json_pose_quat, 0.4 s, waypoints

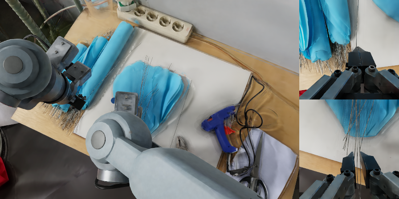R 409 -10 61, 16 9 -98, 42 -91 -1, 10. L 431 153 80, 17 -2 -98, -6 -100 1, 1. Camera 308 -121 771, 30 17 -94, 49 -87 0
{"right": {"position": [0.409, -0.010, 0.061], "rotation": [0.026, -0.972, -0.215, -0.089], "gripper": 0.010}, "left": {"position": [0.431, 0.153, 0.080], "rotation": [0.006, 0.996, -0.031, 0.086], "gripper": 0.001}}

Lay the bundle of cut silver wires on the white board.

{"right": {"position": [0.447, -0.050, 0.062], "rotation": [0.010, -0.992, -0.091, -0.082], "gripper": 0.000}, "left": {"gripper": 0.000}}
